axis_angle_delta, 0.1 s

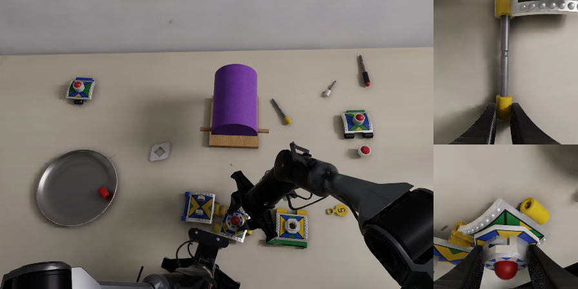R 209 -27 49, -22 45 -86, -89 -46 -1, 39. L 103 50 18, 25 -3 -97, -30 -95 -4, 12. Camera 10 -1 872, 43 3 -90, 1 -100 -3

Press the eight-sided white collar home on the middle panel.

right gripper: 0.0
left position: -1.2 0.3 0.9; rotation: 0.08 -0.58 -0.81 1.1; gripper: 0.0
